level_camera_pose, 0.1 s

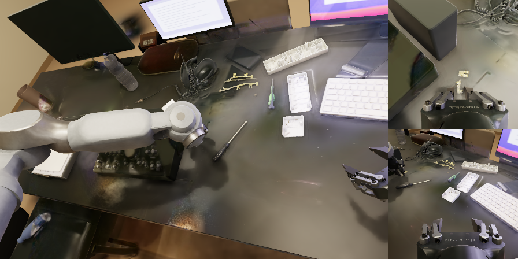R 112 552 230, -31 64 71, 92 0 40, 61. L -303 698 460, -24 88 41, 85 0 52, 21. Camera 710, -35 76 55, 91 41 0
R528638308469564571592500540061 L424675365476588541585500552021

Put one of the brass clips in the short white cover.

L424675365476588541585500552005
